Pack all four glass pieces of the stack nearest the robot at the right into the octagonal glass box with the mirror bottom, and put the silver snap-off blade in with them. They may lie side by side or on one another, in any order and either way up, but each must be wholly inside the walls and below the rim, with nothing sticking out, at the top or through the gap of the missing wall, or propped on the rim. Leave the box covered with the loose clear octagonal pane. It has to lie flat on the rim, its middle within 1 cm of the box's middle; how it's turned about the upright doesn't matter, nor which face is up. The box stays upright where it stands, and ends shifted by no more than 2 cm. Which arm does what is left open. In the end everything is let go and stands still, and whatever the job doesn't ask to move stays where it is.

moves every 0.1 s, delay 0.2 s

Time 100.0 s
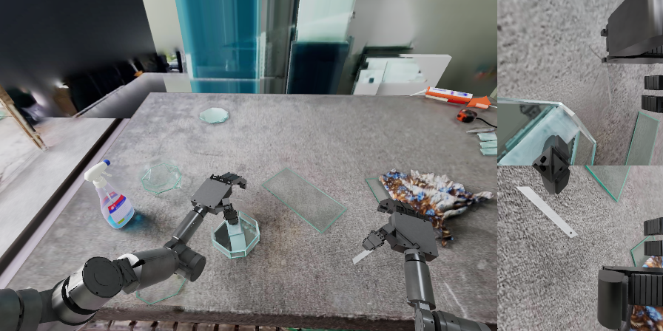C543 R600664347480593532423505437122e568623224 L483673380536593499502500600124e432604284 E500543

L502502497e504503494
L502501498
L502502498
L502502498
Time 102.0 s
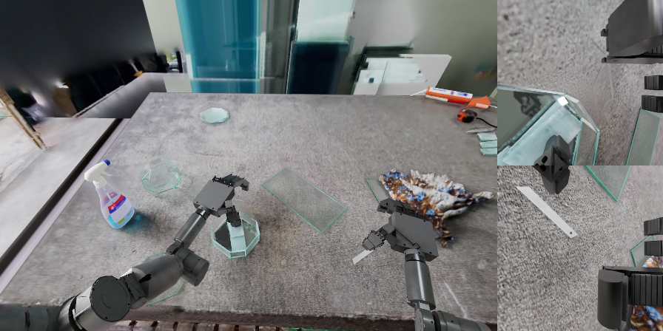C543 R600664347480593532423505437122e568623224 L485673378535594499502501600123e437607277 E500543

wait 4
L500483500
L500466499
L494469491
L486477485500501501500
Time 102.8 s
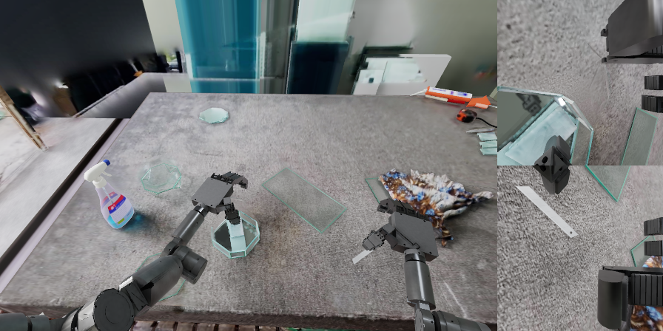C543 R600664347480593532423505437122e568623224 L485665378536593499502501600123e440609270 E500543

L486489486
L488499489
L489502490500501500500
L489501491e489512489
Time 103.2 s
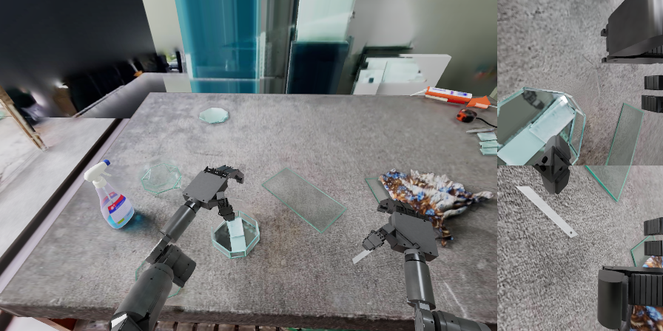C543 R600664347480593532423505437122e568623224 L481658373535594499502501600123e442614258 E500543

L489500491
L489500490500501500500
L490501491
L490501491
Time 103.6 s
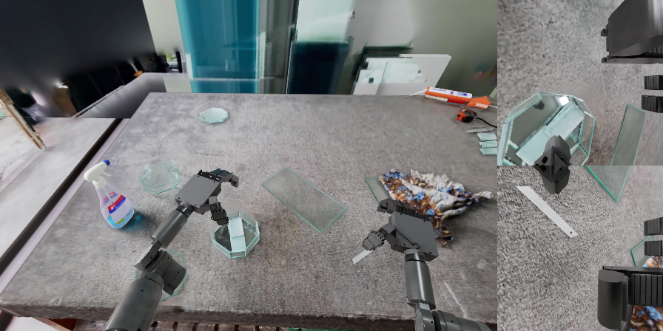C543 R600664347480593532423505437122e568623224 L475658369536593498503501600123e439618253 E500543

L490500491500501500500
L489501490
L489501490500501501500
L489500490
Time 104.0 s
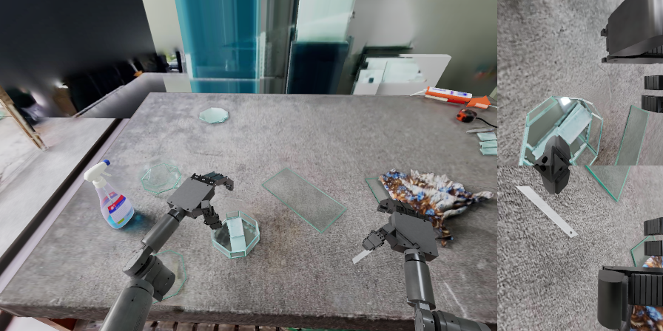C543 R600664347480593532423505437122e568623224 L471658365536593498504501600123e436621249 E500543

L489500491500501500500
L490501491
L494501494
L493501494500501500500
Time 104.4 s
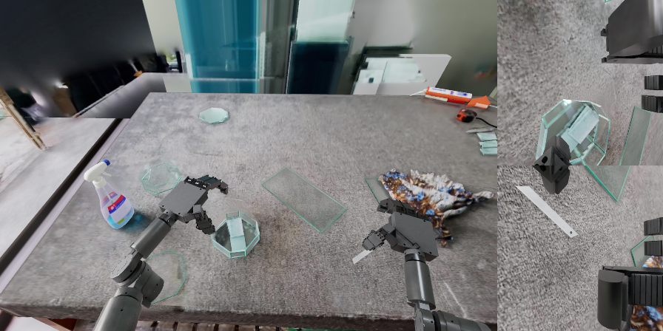C543 R600664347480593532423505437122e568623224 L467658362535594497505501600123e433623245 E500543

L491500492
L489500491
L489500490500501500500
L489501490
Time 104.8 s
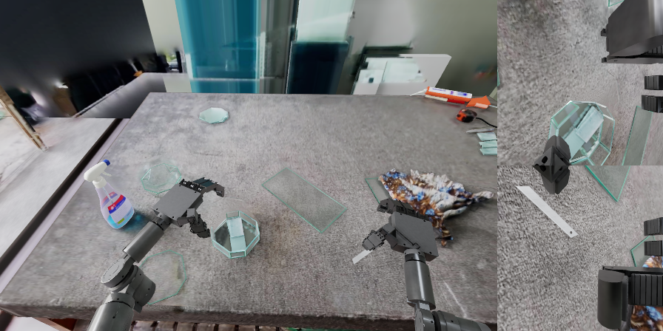C543 R600664347480593532423505437122e568623224 L463657358535593497507501600123e430625242 E500543

L489501491500501500500
L490500491
L494500494
L493501494500501500500
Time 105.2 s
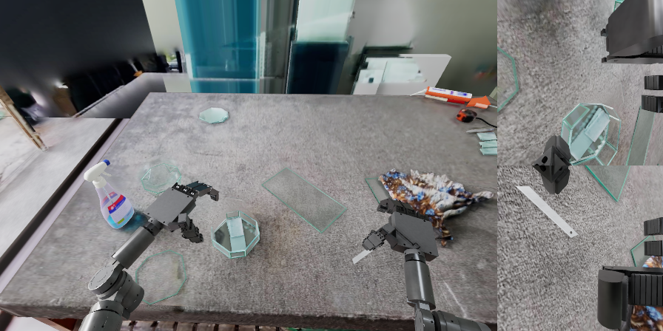C543 R600664347480593532423505437122e568623224 L459657354535594496508501600123e427627239 E500543

L491500492
L489500490500501501500
L489500490
L489501491500501500500e496502494
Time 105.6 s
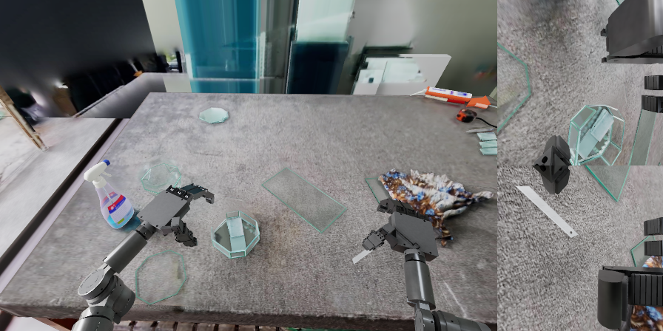C543 R600664347480593532423505437122e568623224 L456657352535594496509501600123e425628236 E500543

L490501491
L490500491
L493501493
L493501493500501500500
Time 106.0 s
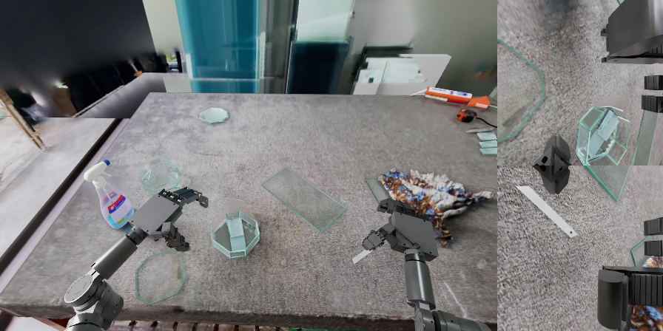C543 R600664347480593532423505437122e568623224 L451657347535594495510501600123e422629233 E500543

L491500492
L489500491
L489500491500501500500
L490500491
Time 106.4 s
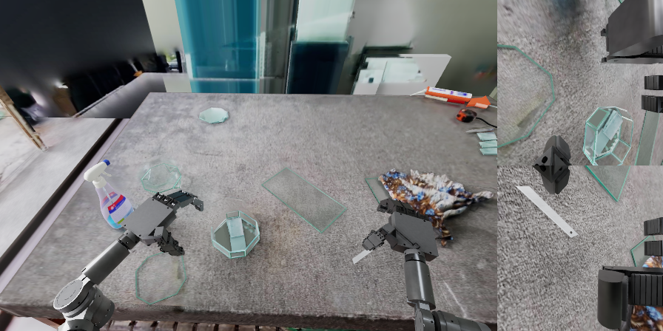C543 R600664347480593532423505437122e568623224 L447657344535594495511501599123e419629231 E500543

L490500491500501500500
L491501491
L493501494
L494500494500501500500
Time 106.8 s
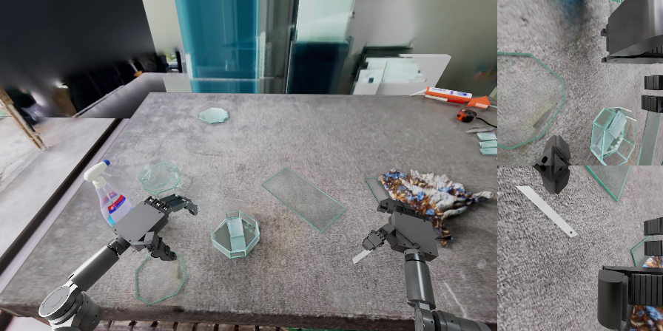C543 R600664347480593532423505437122e568623224 L443657340534594495512501599123e416630228 E500543

L493500494
L493500494
L494500494
L495500495
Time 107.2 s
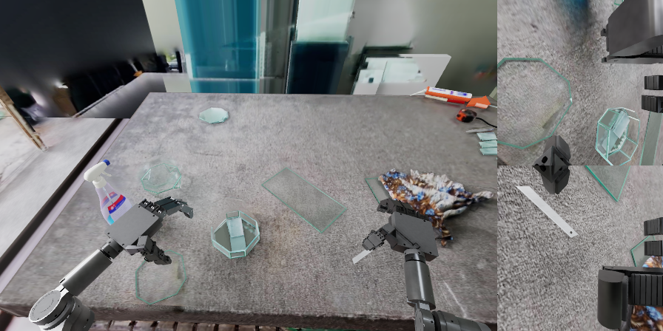C543 R600664347480593532423505437122e568623224 L440657338534594495513501599123e414630226 E500543

L496501496500501499500
L496501496
L496500496
L497500497
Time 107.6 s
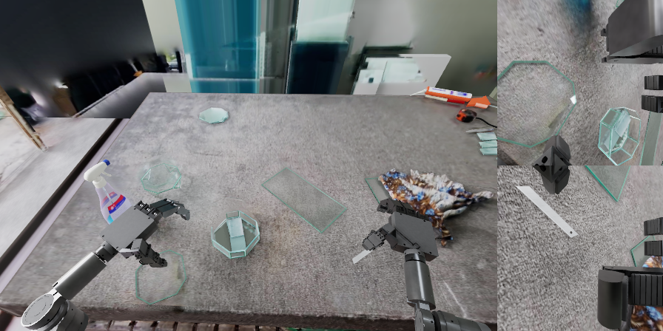C543 R600664347480593532423505437122e568623224 L438657336535594495513501599123e413631225 E500543

L497500497
L497500497
L498501498
L498501498
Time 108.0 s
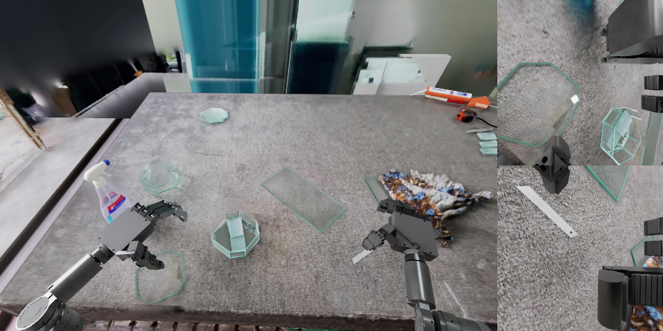C543 R600664347480593532423505437122e568623224 L437657335535594494513501599123e412631224 E500543

L498500498
L498500498
L499500498
L499500498500501500500
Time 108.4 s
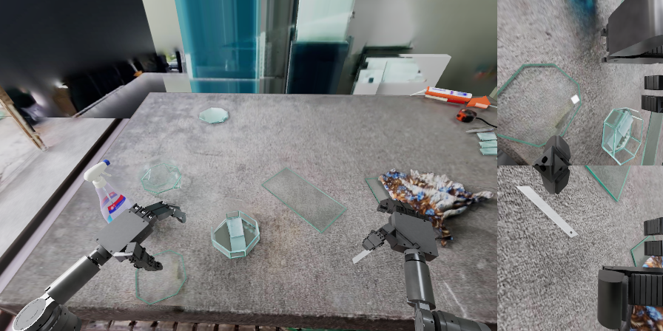C543 R600664347480593532423505437122e568623224 L436657334535594494513501599123e411631223 E500543

L498500498
L498501499
L499501499
L499500498
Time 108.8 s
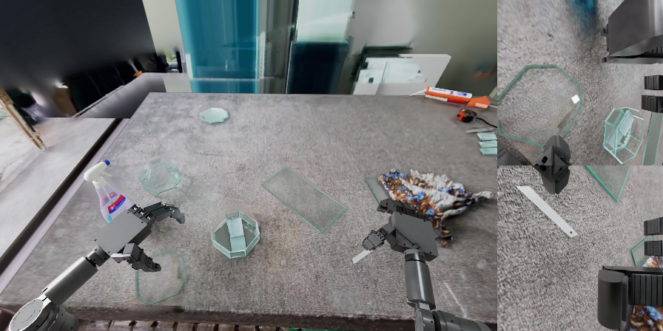C543 R600664347480593532423505437122e568623224 L435656333535594494514501599123e410631223 E500543

L498500498
L498500498
hold
hold
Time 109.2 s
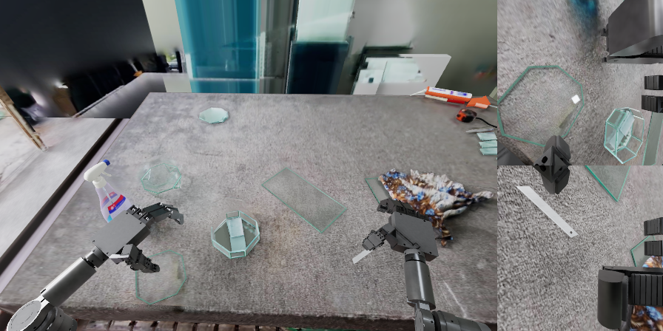C543 R600664347480593532423505437122e569623224 L434657333535594494514501599123e410631222 E500543

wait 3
R503505503500499500500
R506511506500497500500
R508513507500497499500
R506510506
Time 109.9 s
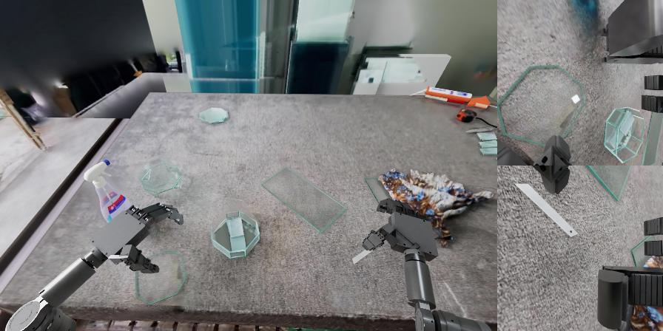C543 R601666347479593531424505436122e570623224 L434656333535594494514501599123e410631222 E500543

R505510506500498500500
R505513507500497501500
R506512506500497500500
R503509504
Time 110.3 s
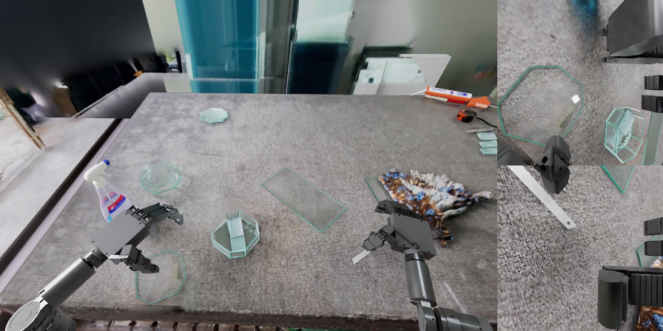C543 R604671350478593530426505432122e576626227 L434656333535594494514501599123e410631222 E500543

R501507502
R500507502
R500507502
R499505501
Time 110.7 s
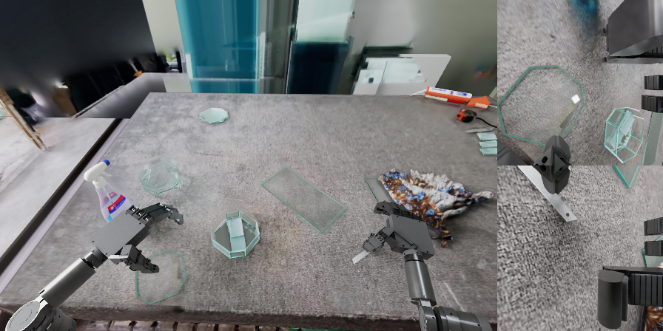C543 R604674351478593530428505431122e579627229 L434656333535594494514501599123e410631222 E500543

R499502500
R500501500
hold
R499501499500493500500
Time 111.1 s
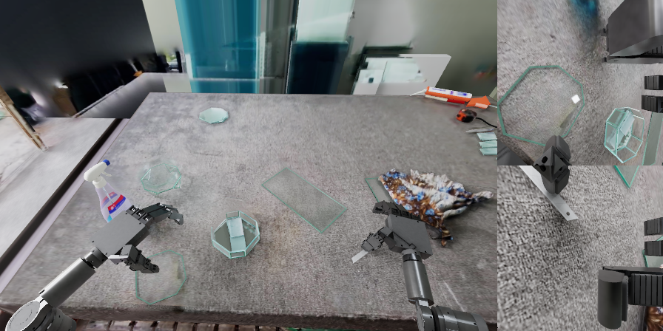C543 R604675352478593531428505431122e582628230 L434656333535594494514501599123e410631222 E500543

R499502497500486500500
R501503495500483499500
R499501497500483499500
R502502496500483499500e549500499
R502502496500484499500e543497503
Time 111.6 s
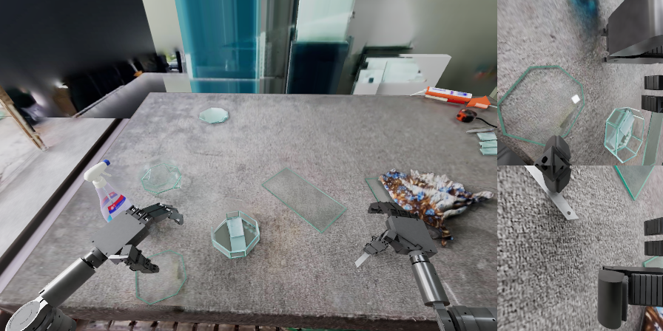C543 R603675351471592526442505418122e597630227 L434656333535594494514501599123e410631222 E500543

R501503496500484497500
R501503497500483498500
R502502497500483499500
R503502497500484499500
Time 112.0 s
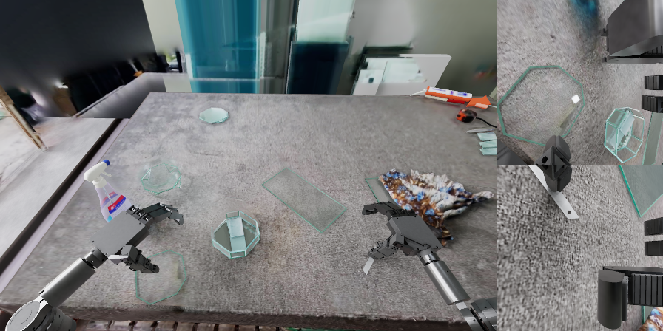C543 R603675350465592519464505407122e616629229 L434656333535594494514501599123e410631222 E500543

R502501497500484499500
R502501497500483498500
R503501497500483498500
R503501498500483499500
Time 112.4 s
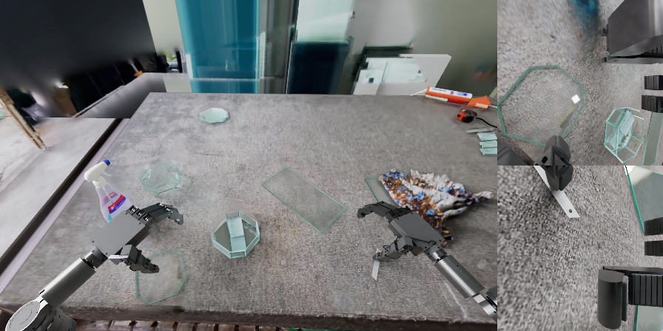C543 R603675348461592509488505401122e631624237 L434656333535594494514501599123e410631222 E500543

R502501497501484499500
R502500497501484499500
R500501493500490499500
R498500490500496499500
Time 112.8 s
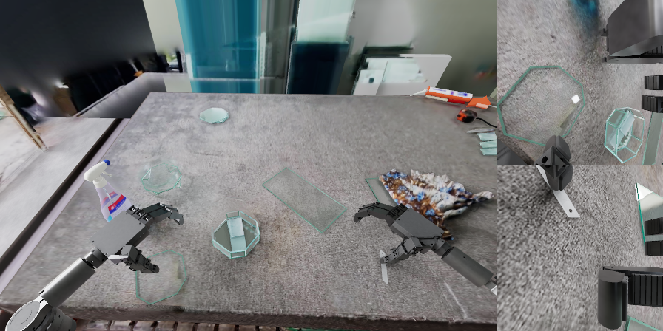C543 R603675347460592500513506401121e639619249 L434656333535594494514501599123e410631222 E500543

R497501487
R497501487
R497502486
R497502486
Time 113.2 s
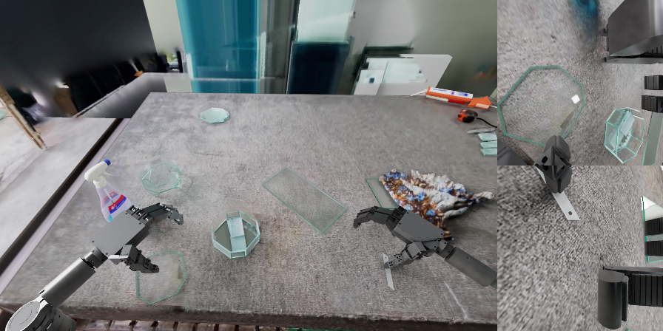C543 R602675342462592498519505402121e641617251 L434656333535594494514501599123e410631222 E500543

R498502491
R498502491
R497501488
R496502486
